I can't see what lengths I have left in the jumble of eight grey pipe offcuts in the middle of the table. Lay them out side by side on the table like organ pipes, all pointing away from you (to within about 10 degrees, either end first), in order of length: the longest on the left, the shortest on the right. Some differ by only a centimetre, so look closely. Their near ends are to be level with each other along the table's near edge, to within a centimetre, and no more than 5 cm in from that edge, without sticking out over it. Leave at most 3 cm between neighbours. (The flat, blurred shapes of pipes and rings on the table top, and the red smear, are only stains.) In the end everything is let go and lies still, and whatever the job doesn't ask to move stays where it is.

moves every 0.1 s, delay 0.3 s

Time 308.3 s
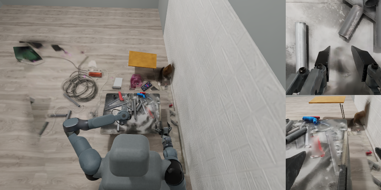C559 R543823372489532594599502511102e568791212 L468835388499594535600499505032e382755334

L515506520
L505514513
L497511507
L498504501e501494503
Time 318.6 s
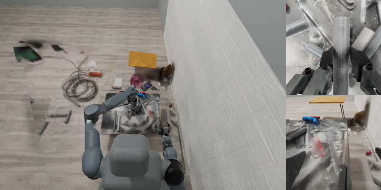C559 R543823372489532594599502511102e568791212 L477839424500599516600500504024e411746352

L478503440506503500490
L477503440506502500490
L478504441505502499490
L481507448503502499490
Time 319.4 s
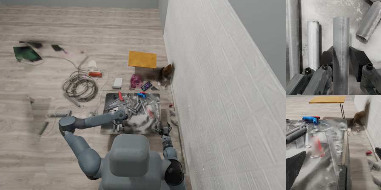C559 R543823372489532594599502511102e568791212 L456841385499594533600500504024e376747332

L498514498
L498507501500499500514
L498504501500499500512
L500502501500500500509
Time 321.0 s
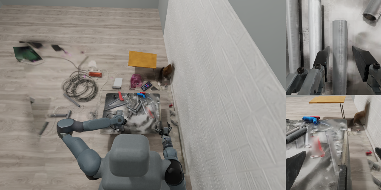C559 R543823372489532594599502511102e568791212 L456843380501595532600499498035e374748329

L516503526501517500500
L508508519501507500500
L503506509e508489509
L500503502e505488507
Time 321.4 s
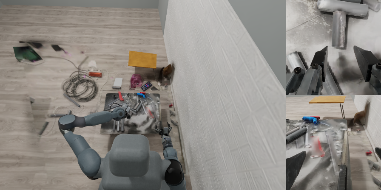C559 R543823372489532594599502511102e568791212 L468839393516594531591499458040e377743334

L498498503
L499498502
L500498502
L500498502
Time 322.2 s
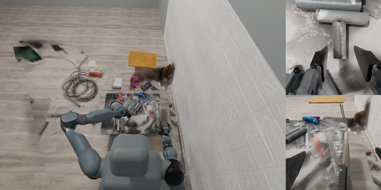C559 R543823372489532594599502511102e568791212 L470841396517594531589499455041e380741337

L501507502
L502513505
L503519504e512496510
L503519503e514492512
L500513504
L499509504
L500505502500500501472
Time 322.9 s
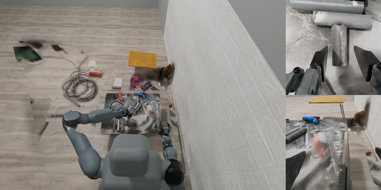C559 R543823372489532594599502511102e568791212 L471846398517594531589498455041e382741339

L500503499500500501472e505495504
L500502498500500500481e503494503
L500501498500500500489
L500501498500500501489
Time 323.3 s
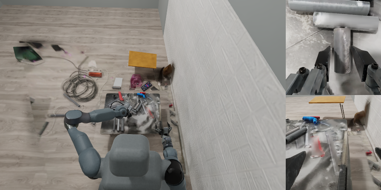C559 R543823372489532594599502511102e568791212 L471849400516594531589499455028e385740341

L500501498500501501489
L502495497
L502488497
L500480501
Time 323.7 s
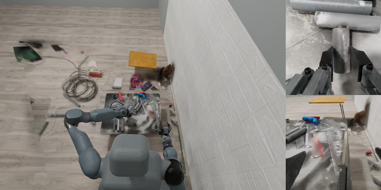C559 R543823372489532594599502511102e568791212 L471849400516594532590500456024e385738341

L499475503e499476501
L500483503e501480502
L500493503
hold
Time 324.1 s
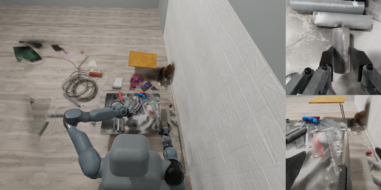C559 R543823372489532594599502511102e568791212 L471844398516594530589499455024e385736341

hold
hold
hold
hold
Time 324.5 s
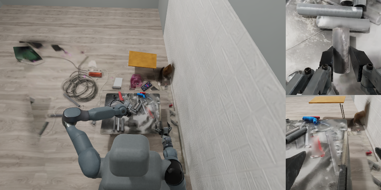C559 R543823372489532594599502511102e568791212 L471841399516594531589500455024e385732342

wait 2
L510500490500496500490
L521500480499492500490
L537500464498487499490
L543499458499481500490
L549500452499481500490
L550500452499480499490
L544504457498484499490
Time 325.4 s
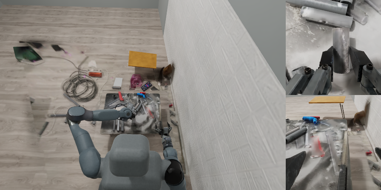C559 R543823372489532594599502511102e568791212 L480840391509594533596500472024e393735346

L539507461498489499490
L523515477499493500490
L514522487
L502521498500499501506
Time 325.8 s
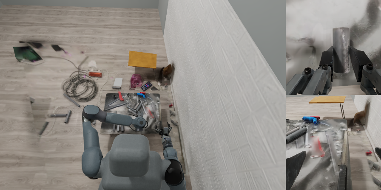C559 R543823372489532594599502511102e568791212 L499841373501594534600499499024e411743353

L500516499
L499508502500500500514e503497501
L500504501500500500512e503494502
L499501503501500500508
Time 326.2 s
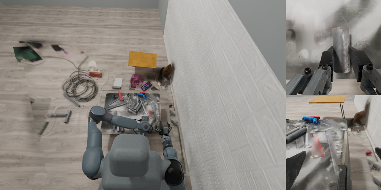C559 R543823372489532594599502511102e568791212 L504848368500594533600500502024e420749354

hold
hold
hold
hold
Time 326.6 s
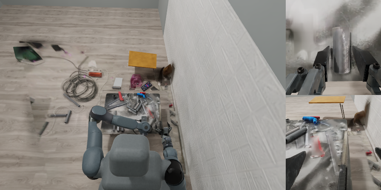C559 R543823372489532594599502511102e568791212 L504849368500594533600500502035e420748354

L498485503
L497471505
L487470524499490499500
L475477541498481499500
L465486556498472499500
L465491558498468498500
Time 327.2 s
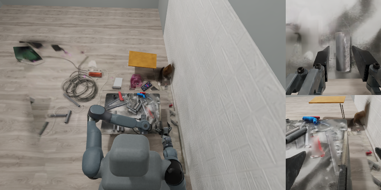C559 R543823372489532594599502511102e568791212 L503843370499595532600499505035e418745354

L463494558497467498500e488513495
L463495557496467498500e493517495
L465498554496468498500
L466498552497469498500
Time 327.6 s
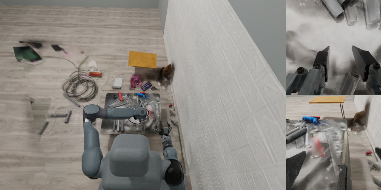C559 R543823372489532594599502511102e568791212 L489837390490596527591498542035e412743353

L471502543497475498500
L475505536497480499500e511517499
L484513521498488500500e510522497
L494521507498495499500
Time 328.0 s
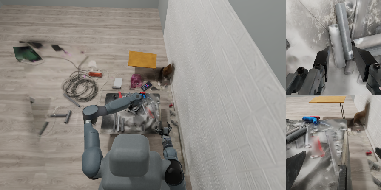C559 R543823372489532594599502511102e568791212 L474835411483597516564498577035e412747352

L499515499
L500505499
hold
hold
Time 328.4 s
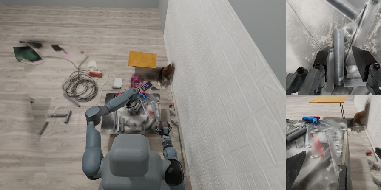C559 R543823372489532594599502511102e568791212 L468840419482598511552500585035e415752352

hold
hold
hold
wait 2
L498508501
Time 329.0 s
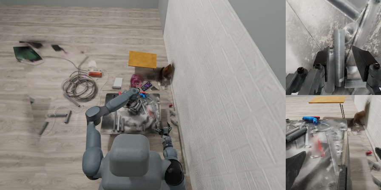C559 R543823372489532594599502511102e568791212 L468840419482598511552500585035e415753352

L497515502
L495519502
L495519501
L496514501e501514495
L497510500e501513495
L501505498500499499474
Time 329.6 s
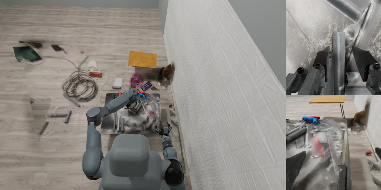C559 R543823372489532594599502511102e568791212 L467846420482598511552500585035e416756351

L500502499500500500474
L500500500500500500482
L500500500500500500490
L500500500500500500490
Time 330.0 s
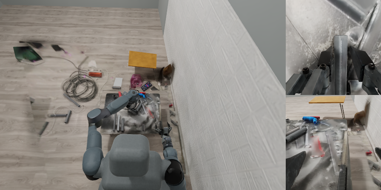C559 R543823372489532594599502511102e568791212 L466849420482598511552500585023e417759350

L500500500500500500490
L500493500
L500487500
L500479501
L500475501
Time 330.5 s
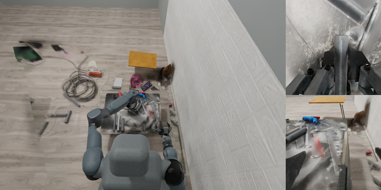C559 R543823372489532594599502511102e568791212 L466849420482598511552500585020e416759350

L500483501
L501493501
hold
hold
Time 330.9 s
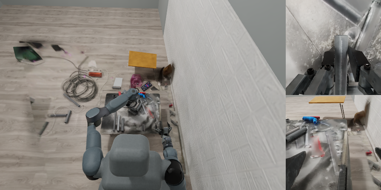C559 R543823372489532594599502511102e568791212 L466842420482598511553500585020e415756351

L498498486500508500490
L497497473500515500490
L498497465500525500490
L500497461499532500490
L499497459500533500490
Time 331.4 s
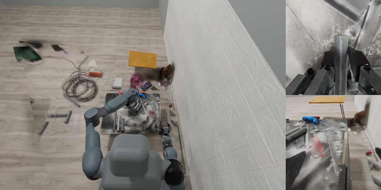C559 R543823372489532594599502511102e568791212 L466841417483598513558499581020e411755349

L500497459500532499490
L500498458499533500490
L499499460500533500490
L499504461500527500490
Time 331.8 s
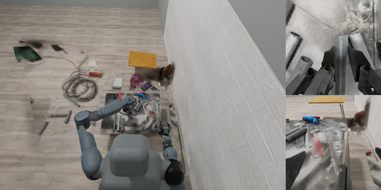C559 R543823372489532594599502511102e568791212 L465840403490598519587500549020e396754344

L498509461500520500490e479490488
L500519473499511500490e490496494
L498523488500504500490
L499519497500500500505
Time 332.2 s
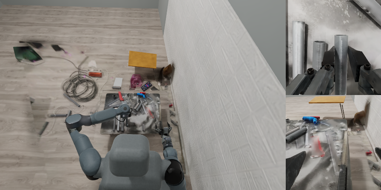C559 R543823372489532594599502511102e568791212 L464841388498598521599500510020e384752338

L498515497
L500507500500500500514
L500504499500500500512e502493503
L500501500500500500508e502493504
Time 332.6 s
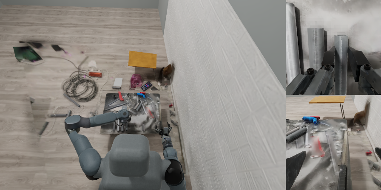C559 R543823372489532594599502511102e568791212 L464848383500598521600500504020e383752336

hold
hold
hold
hold
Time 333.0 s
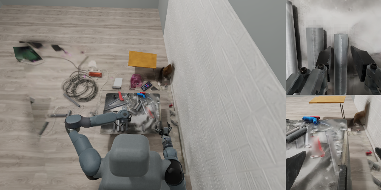C559 R543823372489532594599502511102e568791212 L464849382500598521600499504031e383751337

L501487502
L502473503
L510472514502489500500
L515479521504478501500
L519489524505472502505
L517494526505469502505
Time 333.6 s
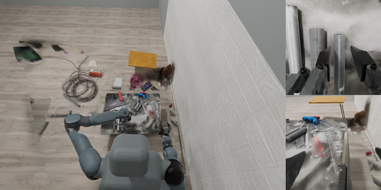C559 R543823372489532594599502511102e568791212 L465843384498598521600500508031e385749338

L517499525504468502505e544500521
L516500525504468502500e547498520
L514499528505468503500
L514501528504468503500
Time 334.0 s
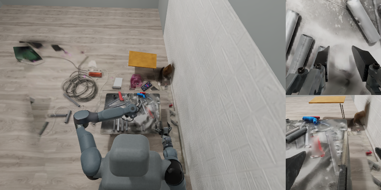C559 R543823372489532594599502511102e568791212 L472839393486596524588501548035e398751346

L509505523503479502500
L500507519502489502500
L496507509501494501500
L499504502
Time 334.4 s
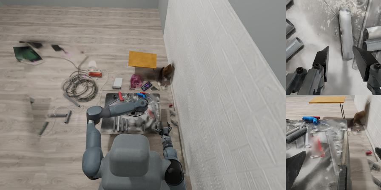C559 R543823372489532594599502511102e568791212 L479839402474594520560500580036e417750353

hold
hold
hold
hold
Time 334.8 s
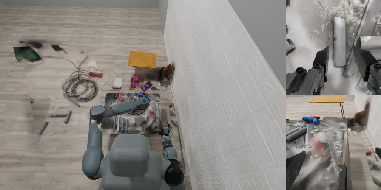C559 R543823372489532594599502511102e568791212 L478841405471594519553499584036e421750354

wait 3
L498507502
L496514503
L494518502
L494517503
L495513502
L497509501
L499504501500501500473
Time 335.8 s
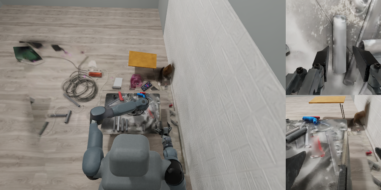C559 R543823372489532594599502511102e568791212 L477846406471594519553499585036e421753353

L499501500500501500473
L500500500500500500482
L500500500500500500490
L499500500500500500490
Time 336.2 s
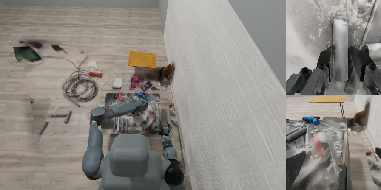C559 R543823372489532594599502511102e568791212 L476849407471594519554499584025e421755352

L499500500500500500490
L500494500
L500487500
L500479501
L500475501
L501483501
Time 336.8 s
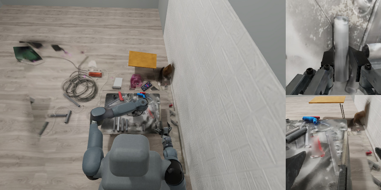C559 R543823372489532594599502511102e568791212 L476848407471594519554499584021e421754353

L502493501
L501498499
hold
hold
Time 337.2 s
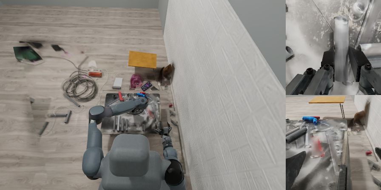C559 R543823372489532594599502511102e568791212 L476842407471594520554499584021e419750353

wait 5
L502500488499508500490
L504499475499517500490
L506500468500526500490
L508500465500531500490
L508500463499532500490
L508499463499532499490
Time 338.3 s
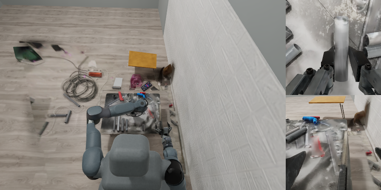C559 R543823372489532594599502511102e568791212 L477841401474594523566500575021e415750352

L507500463499532499490
L506501462499533500490
L506504462500527500490e486486497
L506507462500520500490e493488499
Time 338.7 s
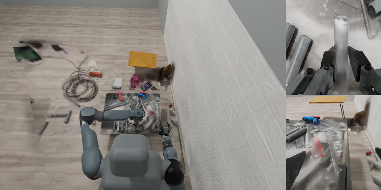C559 R543823372489532594599502511102e568791212 L480841388488594531593499537021e404747350

L503515474499511501490
L501521485499503500490
L500519494500500500506
L499515497
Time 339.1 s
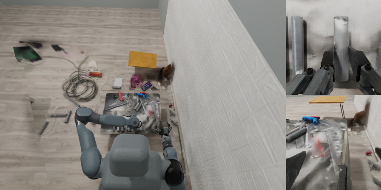C559 R543823372489532594599502511102e568791212 L484843374499594533600499504021e399743348

L500508500500500500514e505496503
L500505500500500500512e505492504
L500501502500501500509
hold
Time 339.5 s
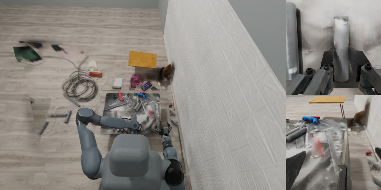C559 R543823372489532594599502511102e568791212 L484849371500594533600499503022e400746348

L499501501
L498501501
L499501501
hold
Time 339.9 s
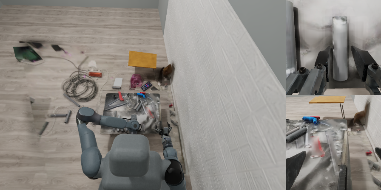C559 R543823372489532594599502511102e568791212 L484849371500594533600499502033e401744349

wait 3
L500487502
L501473504
L508471525501505500500
L514478543501510500500
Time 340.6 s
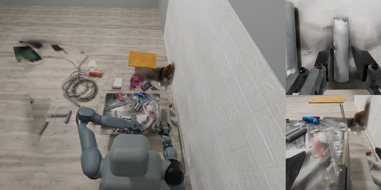C559 R543823372489532594599502511102e568791212 L484849371500595532600499502033e401743349

L514487559502512500500
L515494564502515499500
L513497566502516500500e509503503
L511497565502515500500e513504504
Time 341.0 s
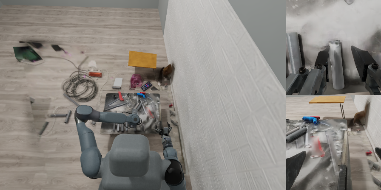C559 R543823372489532594599502511102e568791212 L487840382503595532600499491033e401738350

L513499559501514499505
L511499557501513500505
L508499551501510501500
L506500544501507501500
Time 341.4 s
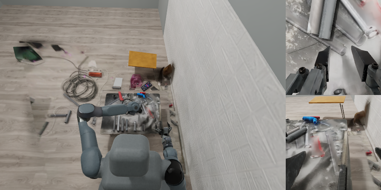C559 R543823372489532594599502511102e568791212 L494839407513594532594499466033e405736352

L504505530501503500500e525488506
L502509520e522488505
L498506511
L498502505
